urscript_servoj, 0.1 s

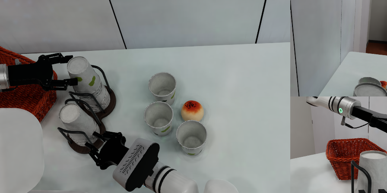R joints -6 113 -138 -73 -35 -28 40, 268 50 102, 48 83 -26, 87 -50 0, 24. L joints -26 -97 94 44 64 73 -77, 416 110 184, 31 -88 -35, -94 -33 0, 62. Camera 5 -195 806, 47 16 -87, 7 -99 -15
servoj([-0.1064, 1.9678, -2.4152, -1.2747, -0.6154, -0.4879, 0.6946]) # right
rq_move(158) # right
servoj([-0.4543, -1.6916, 1.6320, 0.7755, 1.1210, 1.2738, -1.3361]) # left
rq_move(1) # left

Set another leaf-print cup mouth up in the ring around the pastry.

servoj([-0.0801, 2.0030, -2.4096, -1.2411, -0.6162, -0.4780, 0.6918]) # right
rq_move(152) # right
servoj([-0.4659, -1.7053, 1.6368, 0.7812, 1.1260, 1.2555, -1.3456]) # left
rq_move(0) # left
